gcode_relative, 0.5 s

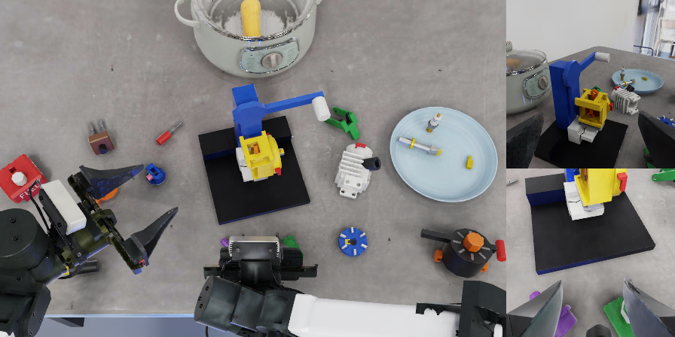R 233 -9 77, 80 -1 -60, -3 -100 -2, 49. L 264 139 222, 60 -79 -13, -79 -61 1, 80. Camera 2 6 878, 41 -1 -91, -2 -100 0

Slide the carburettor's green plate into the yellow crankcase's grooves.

T1 G91 G1 X-40.6 Y-17.1 Z-13.9 A-0.2 B-3.9 C-9.1 S50.2
T2 G91 G1 X0.0 Y0.0 Z0.0 A0.0 B0.0 C0.0 S79.8
